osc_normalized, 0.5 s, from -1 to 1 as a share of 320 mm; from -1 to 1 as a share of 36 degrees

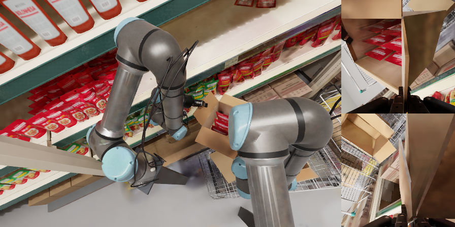R 422 -85 -135, 76 -11 -64, 11 99 -4, 6. L 458 217 -68, 42 -59 -69, 6 78 -62, 4. Camera 79 26 771, 27 37 -89, 45 -86 -23

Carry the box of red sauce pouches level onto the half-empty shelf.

[0.055, -0.001, 0.072, 0.001, 0.000, 0.116, 1.00, -0.008, 0.007, 0.068, -0.055, 0.011, 0.109, 1.00]
